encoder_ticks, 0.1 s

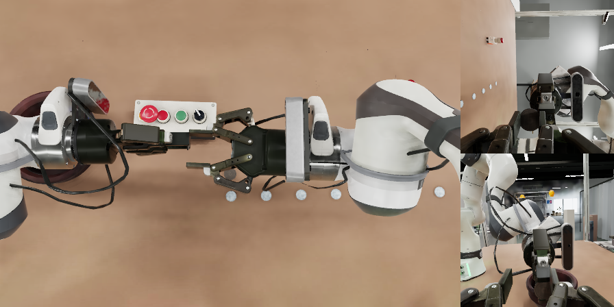R joints 39 7 -12 -142 116 104 -149, 389 -65 275, 3 100 -1, 100 -3 -2, 50. L joints -16 22 -26 -127 -121 119 67, 406 -44 253, 3 -100 -1, 0 -1 100, 27. Camera 267 -113 892, 18 -2 -98, 2 -100 2
2496,2126,1916,432,3370,3236,350,50,1861,2294,1758,607,673,3401,2808,27

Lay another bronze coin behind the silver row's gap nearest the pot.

2500,2153,1924,449,3403,3262,320,50,1867,2287,1751,602,669,3399,2809,0
